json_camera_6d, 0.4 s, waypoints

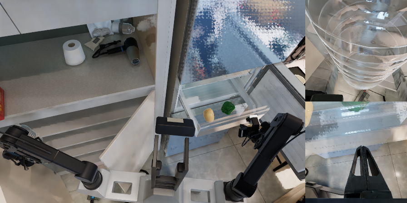R 503 137 1055, -10 -34 94, 99 -9 7, 0. L -636 193 984, -45 -37 81, 85 -45 26, 61. Camera 1098, 1 -56 -83
{"right": {"position": [0.503, 0.137, 1.055], "rotation": [-0.060, -0.938, -0.342, 0.993, -0.090, 0.072], "gripper": 0.000}, "left": {"position": [-0.636, 0.193, 0.984], "rotation": [-0.271, -0.810, -0.521, 0.852, -0.453, 0.261], "gripper": 0.061}}

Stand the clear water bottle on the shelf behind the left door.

{"right": {"position": [0.503, 0.137, 1.055], "rotation": [-0.060, -0.938, -0.341, 0.993, -0.090, 0.072], "gripper": 0.000}, "left": {"position": [-0.670, 0.224, 1.078], "rotation": [-0.262, -0.815, -0.517, 0.867, -0.434, 0.245], "gripper": 0.022}}
